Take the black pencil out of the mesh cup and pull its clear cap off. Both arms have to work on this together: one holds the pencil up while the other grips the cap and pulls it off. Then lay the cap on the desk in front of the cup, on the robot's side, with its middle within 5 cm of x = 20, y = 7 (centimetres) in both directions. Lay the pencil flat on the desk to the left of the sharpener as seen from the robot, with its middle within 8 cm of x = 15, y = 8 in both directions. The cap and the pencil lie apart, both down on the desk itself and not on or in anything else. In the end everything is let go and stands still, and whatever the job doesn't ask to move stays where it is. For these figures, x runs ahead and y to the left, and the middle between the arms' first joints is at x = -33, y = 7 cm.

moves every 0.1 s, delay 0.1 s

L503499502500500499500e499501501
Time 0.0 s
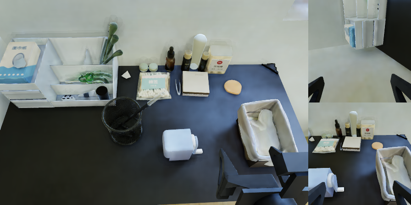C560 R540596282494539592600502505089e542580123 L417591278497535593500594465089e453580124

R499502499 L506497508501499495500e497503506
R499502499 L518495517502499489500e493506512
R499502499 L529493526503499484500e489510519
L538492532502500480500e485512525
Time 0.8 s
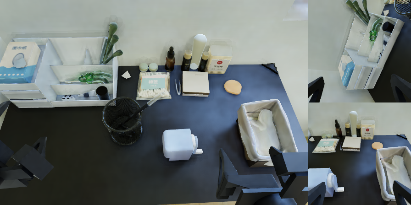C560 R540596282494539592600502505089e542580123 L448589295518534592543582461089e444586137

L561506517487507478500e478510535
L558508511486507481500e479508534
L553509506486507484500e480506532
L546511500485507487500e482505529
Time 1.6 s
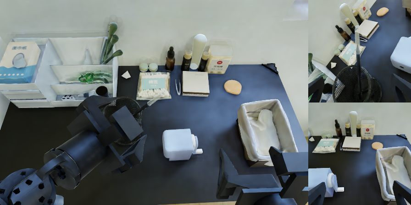C560 R540596282494539592600502505089e542580123 L488597298551548572559542431089e431590155

L497500503
L496499503
L497499502
L497499502
L496499502
L497499502
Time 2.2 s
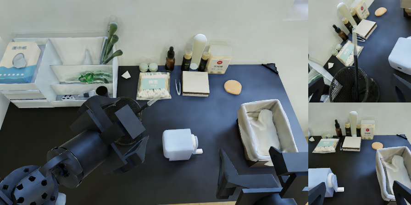C560 R540596282494539592600502505089e542580123 L488597298551549571559541430089e431590156

L498499501
hold
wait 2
L505507510500499500468
L511515520500499500468
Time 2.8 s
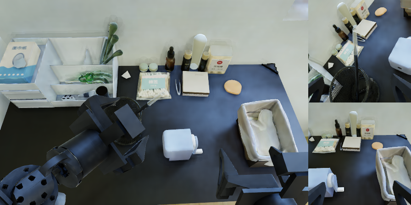C560 R540596282494539592600502505089e542580123 L488598299550549571559541430077e431590158

L513518524500499500463
L514512523501500499482
Re508500500 L513509518501500499484
Re509500500 L512509515500500499493
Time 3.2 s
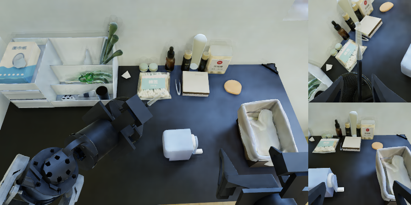C560 R540596282495539592600503505089e542580124 L491605308549549572560541431035e434590164

R494496505501496503500 L509506510500500500488e498500513
R489491509503493505500 L507503507500500500493e494500511
R481484516505490509490 L503501504501501500473
R478478522506488511490 L499501503500500500477
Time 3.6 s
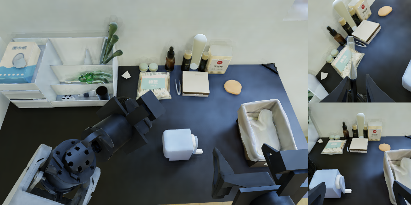C560 R535593284484536592599510514085e545581126 L496606310551548571559540431010e435590168

R485484517504492507495 L498502501500499500490
R486484517505492507494 L500502499500500500493
R480483518505489510493 L500502499500500500493e493500502
R485488514504491507495 L500502499500500500493e492500503
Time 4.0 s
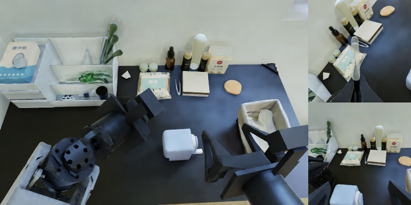C560 R526587290465527590593522530072e548584133 L495605311550547572560541431007e434590169

R486482518505492507493 L497493504497500498493
R479479519506489510493 L499484506494500495493
R477479522506487512489 L501471509491501491493
R480478523506488510493 L502461513491500489493
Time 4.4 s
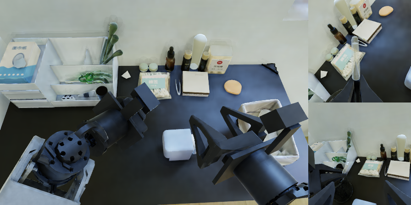C560 R519580296450516585584531544062e550586141 L494604311553552567562531427007e433590172

R484483517505491507500 L504462513494500490493
R484484516505491508493 L504461514494500490493
R481483517505490510493 L503463512491501489493e502496526
R484487516503492507500 L503467510494500491493e500497523
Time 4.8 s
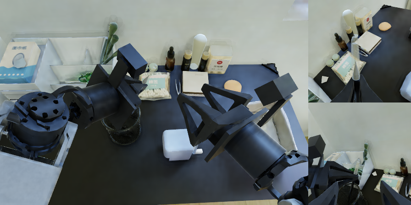C560 R511575301436504577572538558051e551588152 L494591315561552560565511425007e435589180

R482481519505490508493 L500464510494501490493
R478478520506487511493 L496463506491502487493
R475478525506486512488 L490464501490502485493
R477475526506487512493 L490466494492503484493
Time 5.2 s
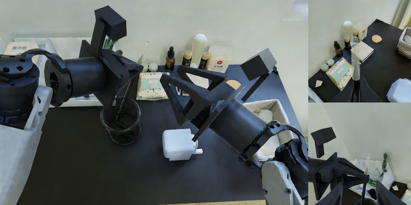C560 R502568307425490565555543571040e550589164 L490579318570548554564492424007e436588187

R481478521506489510492 L492474491494503487493
R485483518505492508500 L491483492495502490493
R492491511502496505500 L497491495498501495493
R496497505 L502495496
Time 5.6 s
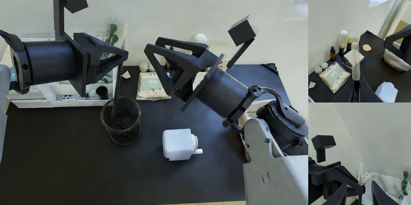C560 R496561314419478554541544580033e549590176 L486571316578540549560478423007e436588188

L503498498
L504498498
L503498498
L503498498
L502499499
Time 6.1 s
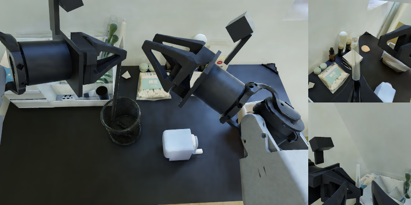C560 R496561314419477554541544580033e548590178 L486571316578540549560478423007e436588188

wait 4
R488500506500500500495
R475500512500500500495
R471496514500500500493
R476490515
